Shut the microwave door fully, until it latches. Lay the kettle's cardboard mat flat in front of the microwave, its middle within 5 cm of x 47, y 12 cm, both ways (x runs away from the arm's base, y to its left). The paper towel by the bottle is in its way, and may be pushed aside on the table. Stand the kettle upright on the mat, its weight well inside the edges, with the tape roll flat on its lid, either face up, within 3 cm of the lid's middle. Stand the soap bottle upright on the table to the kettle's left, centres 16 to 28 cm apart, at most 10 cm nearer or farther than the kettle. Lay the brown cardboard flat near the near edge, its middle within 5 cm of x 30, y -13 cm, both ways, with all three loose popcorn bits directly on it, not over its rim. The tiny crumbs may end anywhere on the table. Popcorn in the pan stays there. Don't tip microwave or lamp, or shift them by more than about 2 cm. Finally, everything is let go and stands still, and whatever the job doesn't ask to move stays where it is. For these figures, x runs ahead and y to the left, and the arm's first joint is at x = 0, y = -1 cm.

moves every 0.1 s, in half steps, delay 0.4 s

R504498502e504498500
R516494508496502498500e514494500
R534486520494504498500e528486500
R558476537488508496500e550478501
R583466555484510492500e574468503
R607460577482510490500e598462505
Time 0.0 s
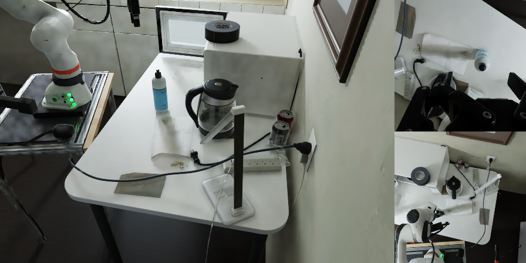C540 R439600521503598483471517594087e315535535

R625458601482512488500e620458509
R639462628482512486500e638460516
R648468658484512484500e654464524
R652476690488512480500e668472532
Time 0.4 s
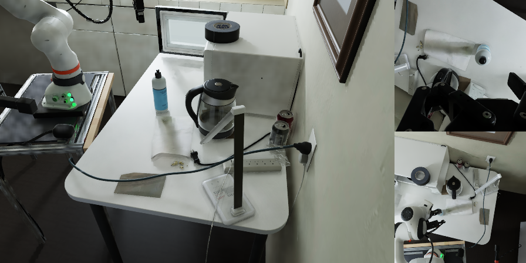C540 R444597526506597478474522594087e319533535

R648488722494510478500e676482542
R637500750500510476500e679494552
R600502683502508484500e636500541
R588510699508508484500e635512549
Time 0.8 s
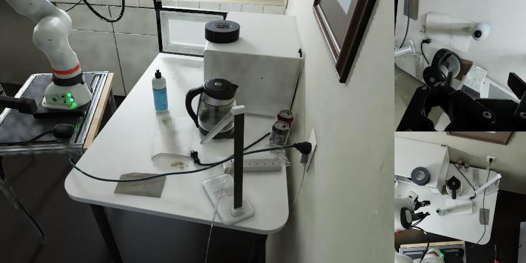C540 R461593546513595470481532593087e334528537

R576516721514510482500e637522558
R563522769520510480500e645536572
R546520711516508488500e615532559
R532530724522510490500e617542567
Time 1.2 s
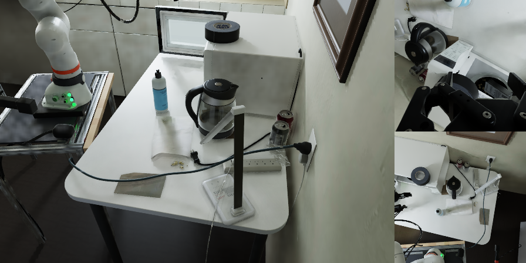C540 R477593579522592469487534593087e355527543

R521534732528514492500e617554573
R505538762536516494500e619566583
R502530700528512496500e591556567
R490534698530514500500e587564571
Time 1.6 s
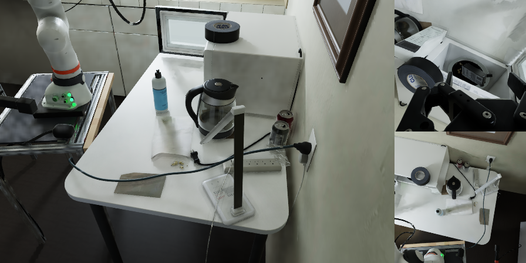C540 R482597613529592476492527596087e370530551

R484534694532518502500e581570573
R472536708538522506500e581580579
R462540706538524510500e575586583
R462540688536524512500e565586581
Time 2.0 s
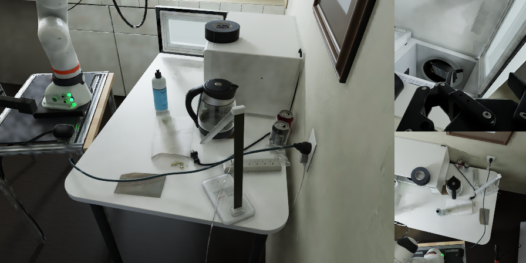C540 R480604645531594488498513599087e383536560

R468534660532524512500e555582573
R477528630528522512500e543574560
R485518598522518510500e533562548
R495510568516514508500e524546536
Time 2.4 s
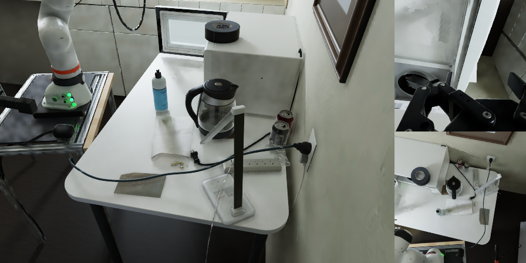C540 R472609673528596501507497600087e392544569

R504500542510510506500e516532524
R508494526506506502500
R508492516
R504492512
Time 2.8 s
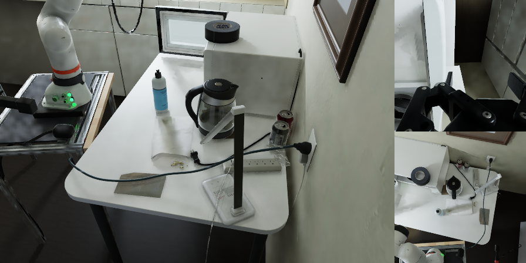C540 R467615691523597510517486598087e398553577

R502492510
R502494510
R502494510
R502496508
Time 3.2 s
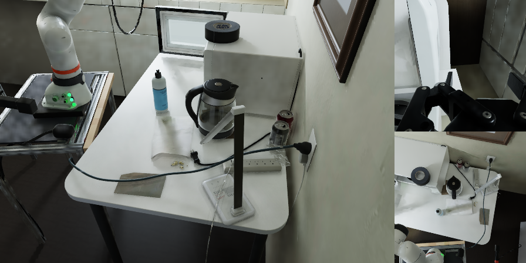C540 R467615693522597512519483597087e399555578

R502498506
R502498504
R502498504
hold
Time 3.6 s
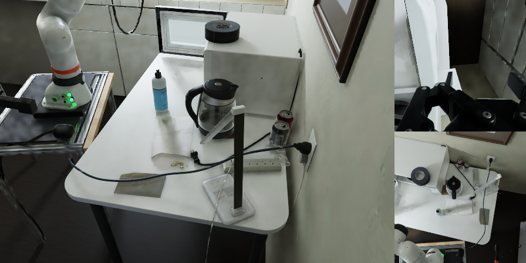C540 R467615694523597513520482596087e399556579

hold
hold
hold
hold
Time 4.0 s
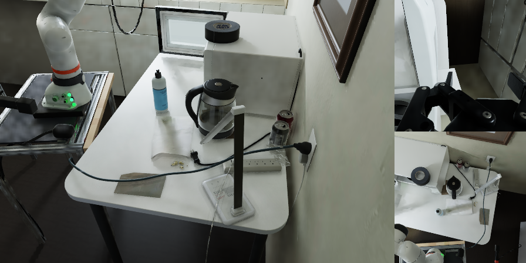C540 R467615695523596513520482596087e399556579

hold
hold
hold
hold
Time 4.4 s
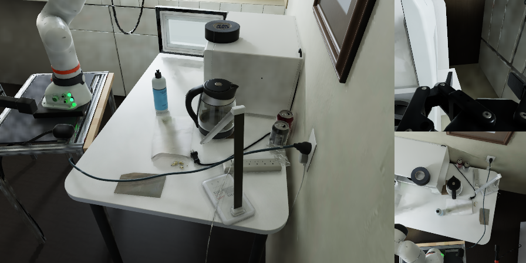C540 R468615695523597513520482596087e399556580

R500528500500500500460
R500558500500500500460
R498592498500500500460
R498614498502498500460
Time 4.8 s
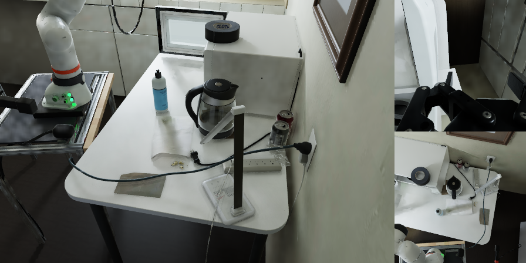C540 R467615695522597513520483596087e399557580

R493602452502498498460
R489580408502500498460
R484546358502500496460
R474516322500500496465
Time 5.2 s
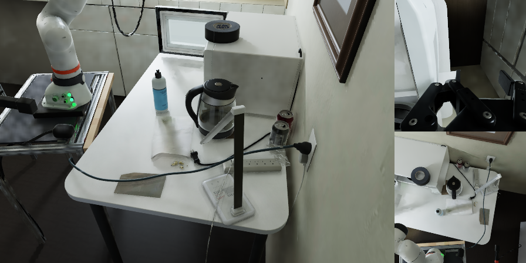C540 R467622695522597512521484596059e401558580

R470500298498502496475
R470498284496500496485
R484504280494500496495
R496512278494500496500
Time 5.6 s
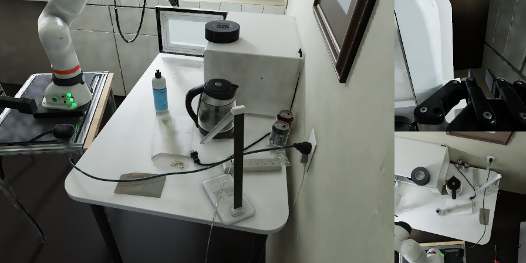C540 R468635689521597514520482596019e402555573

R516514280494502496500
R530514288494502496500
R548512299494502494500
R560512311496502494500
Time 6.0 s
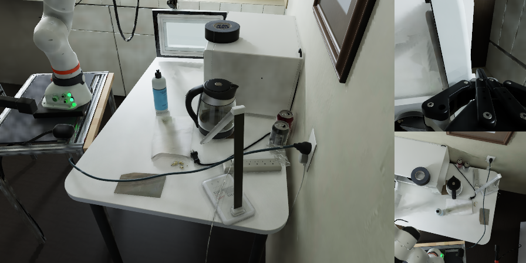C540 R467633666520597516520480596000e395542557

R576510329496502494500
R588510341
R591510365
R593508385
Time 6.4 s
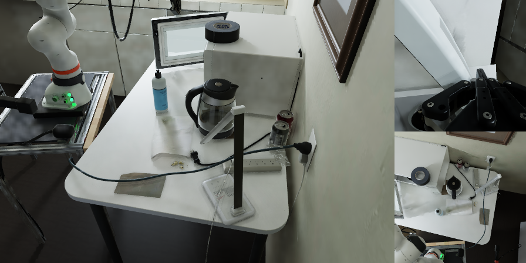C540 R474633640520597514520481596000e385534548

R595506411
R599508431
R597510445
R595514453
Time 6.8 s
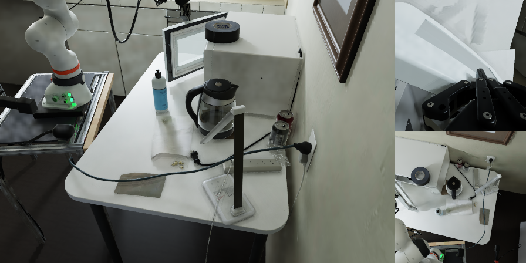C540 R488633619522597512521483596000e384533544

R586512461
R580512469
R566510475
R556510481
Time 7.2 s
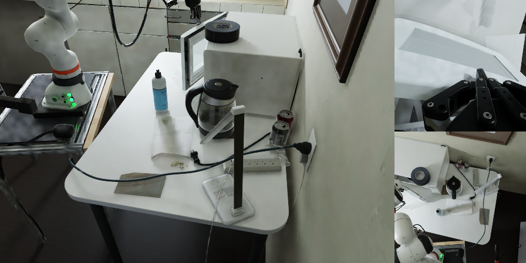C540 R501633610523596513521482596000e390536541

R548510481
R544508480
R554504475
R564502467
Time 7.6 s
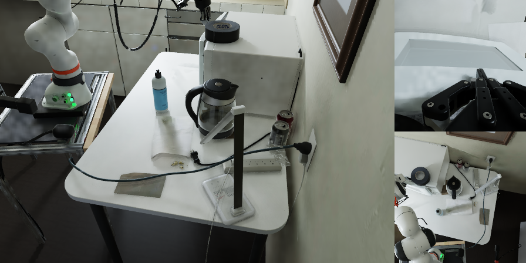C540 R512633607523596513521482596000e398541539

R562500467500498494500
R562500465500498492500
R560498465500498490500
R558498465500498490500
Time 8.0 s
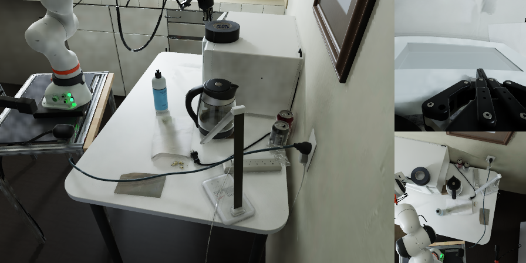C540 R514634608519597513522483596000e402543539

R556498465500498488500
R556498465502498488500
R556498465502500488500
R556498465502500488500
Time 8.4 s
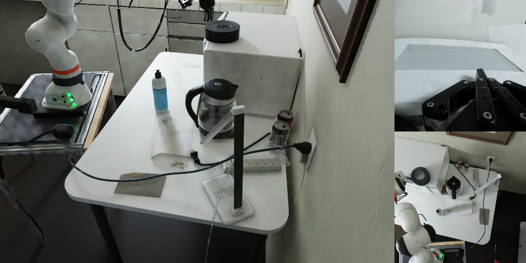C540 R514635608517598513522484596000e403545539

R562498463502500488500
R570498461502500488500
R570498461502500488500
R574498461500500488500
R578498459500498488500
R576498461500498488500
R578496461500498488500
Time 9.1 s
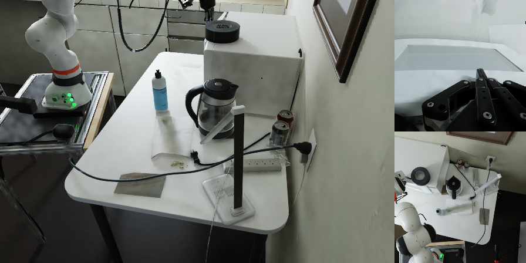C540 R515635608517598513522484596000e404545539

R578496461500500486500
R582496459502500486500
R582496459502500484500
R582496459502500484500
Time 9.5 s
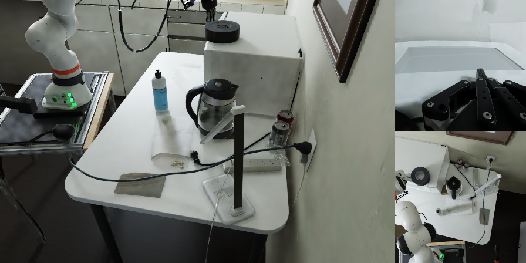C540 R517635607516598513522484596000e405546539

R582496459502498482500
R582496459502498482500
R582494459502500482500
R582494459502500482500
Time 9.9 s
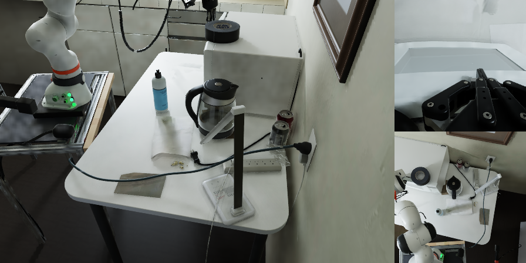C540 R517635607515598512522485596000e406547539

R582494459502500482500
R582494459502500482500
R512496486498500494540
R442498513494500508540
R392496519490500514540
R346496518484500520540
R322492484482502520538
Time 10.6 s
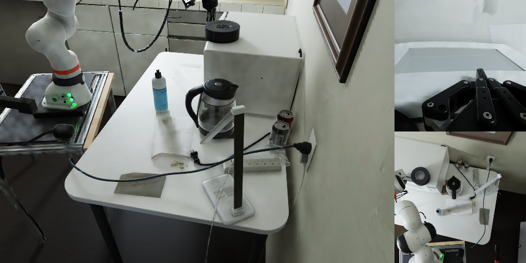C540 R517635607515598512522485596001e406547539

R315490444482504518529
R333494388484504512519
R350500344486506508510
R376506309488504504500
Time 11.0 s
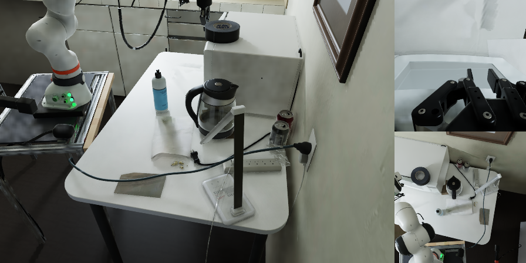C540 R505635613507599509520490597035e402544541

R392510293490504500500
R406512291492504494500
R412514293494506492500
R414512295496506490500
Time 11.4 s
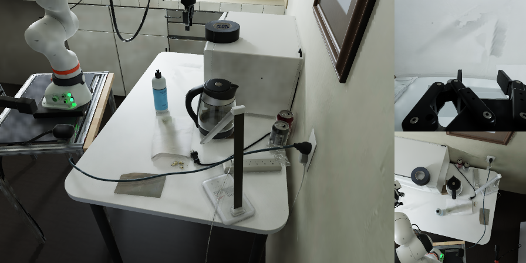C540 R484633606498600504520496598060e387535542

R414510299496506490500
R414508301496506490500
R414508307498506490500
R416510313498504490500
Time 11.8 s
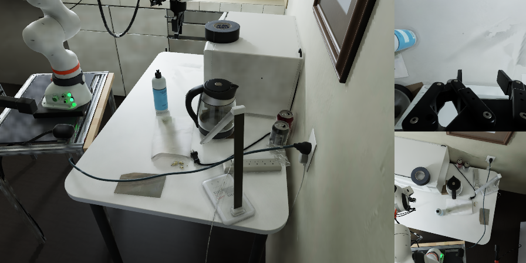C540 R472634581495600502520499598060e367528545

R418514319500504490500
R430532351500504490500
R439550381500504492500
R457546428500504492500
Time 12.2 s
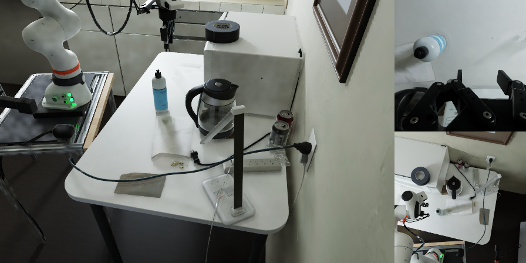C540 R463634554495600501520500598060e353527548

R468534458500504492500
R478518472500504492500
R484508478500504492500
R484506478500504494500
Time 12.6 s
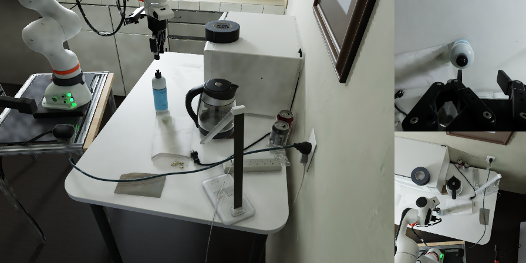C540 R455637535497600500521500598060e345527548

R484506478500504494500
R484506478500504494500
R484506478500504494500
R484506478500504494500
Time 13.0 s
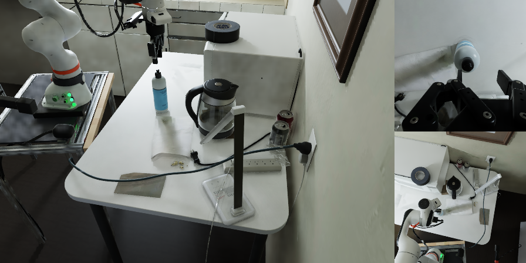C540 R454640533497600500520500598060e345527548

R484506480500504494500
R488504486500504496500
R492502494
hold
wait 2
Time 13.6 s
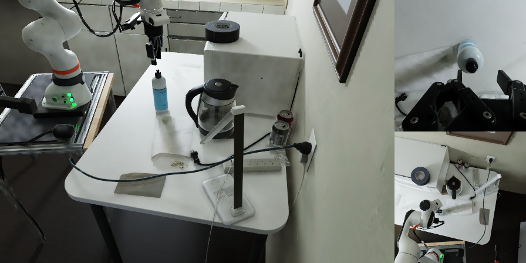C540 R453640531498600500522500598060e344527549

hold
hold
hold
hold
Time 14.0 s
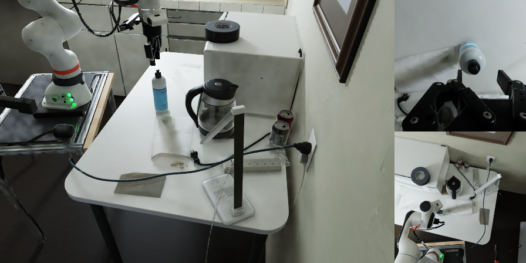C540 R452640530499600500522500598060e343527549

R502514498
R504528496
R506552496
R510570496
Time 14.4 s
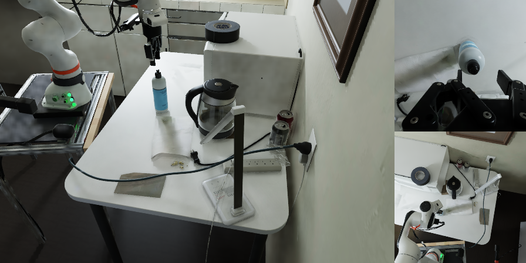C540 R452641530499600500523500597060e343527549

R512572498
R512568498
R512556500
R510544500
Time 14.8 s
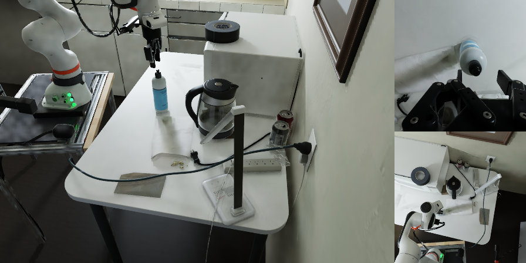C540 R452644530501600500523500597060e344527549

R508530500
R508520500
R506512498
R506510498
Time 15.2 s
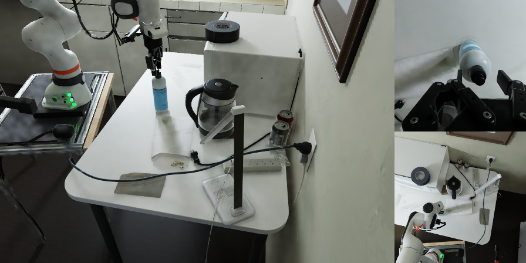C540 R452652529501600501523498597060e349527546

R506508498
R506508500
R506508500
R506508500
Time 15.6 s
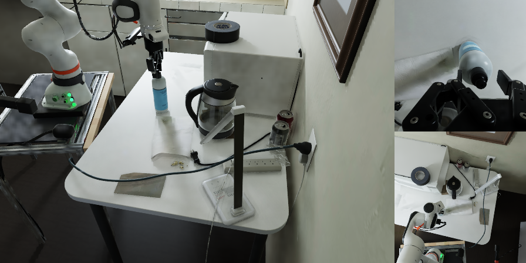C540 R453654529500600502523498597060e352526545

R506508500
R506508500
R506508500
R506506500
R506502500
R506498500
R506496500
R504496500
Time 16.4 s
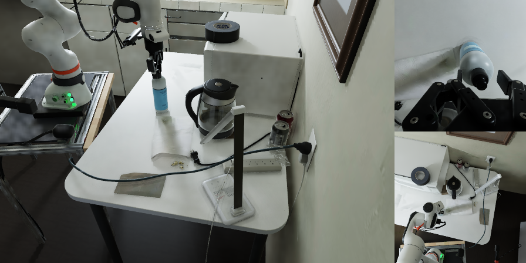C540 R453655529500600500522500598060e352526545

R502496500
hold
hold
hold
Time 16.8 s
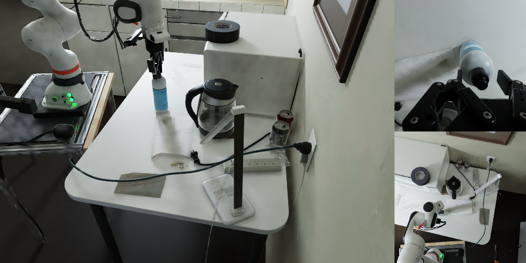C540 R453656529499600500522500597060e353526544

hold
R500498502502500500460
R498498502502500500460
R498498502502500500460
R498498502502500500460
R498472502502500500464
R498444502502500500472
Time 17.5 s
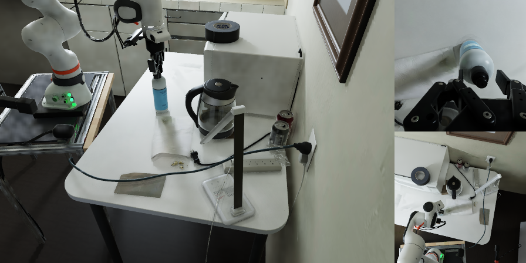C540 R454655529500600500522500597051e353526544

R498412524502498500472
R499386546500494498472
R497402594500490496490
R495430634502486496490
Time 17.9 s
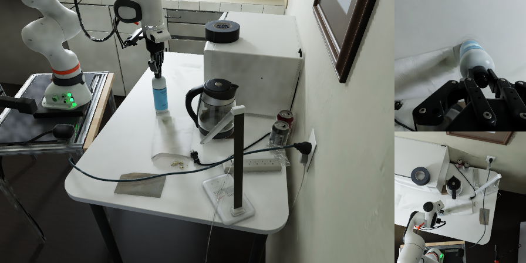C540 R454655529499600500522500597028e353526545

R488460662502484498490
R486480670502482498490
R488488668502484500490
R492488664502484500490
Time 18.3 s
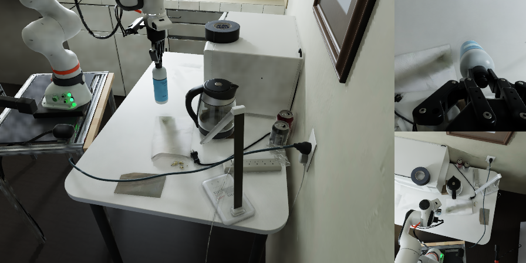C540 R455644535499600500519500598028e348527547

R498488664504484500490
R502490666506484500490
R504494668506484502490
R506496668506484502490
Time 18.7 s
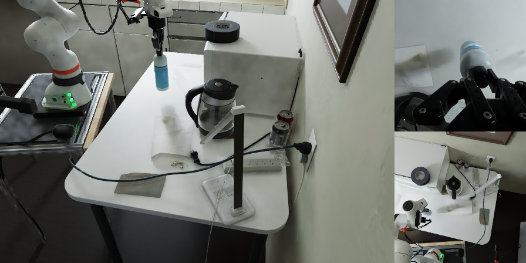C540 R453643560500600499510501599028e344527549

R508496668504484502490
R510498668502482502490
R512498668502482502490
R512500668504482502490
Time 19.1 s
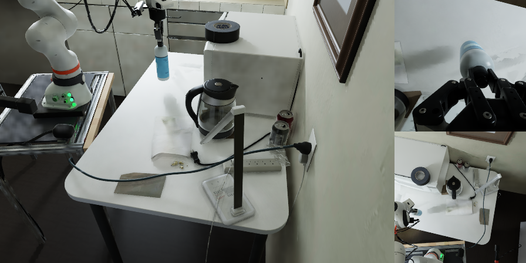C540 R452642584500600499501501600028e348527550

R510508656504484502490
R510518646504486504490
R509538604504490504490
R507556570504494506490
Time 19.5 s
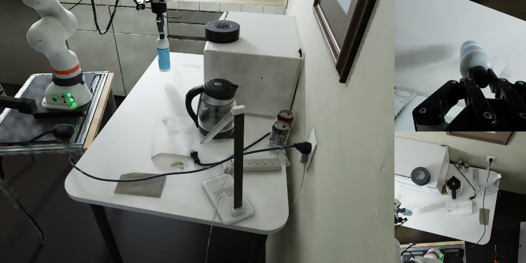C540 R452642608501600499492501600028e359528550

R508558538
R508550522
R506538516
R506526514
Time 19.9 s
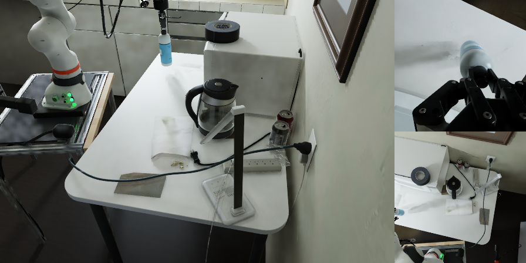C540 R452646626501600499485501599028e374530550

R504512512
R504502512
R502498510
R502500508
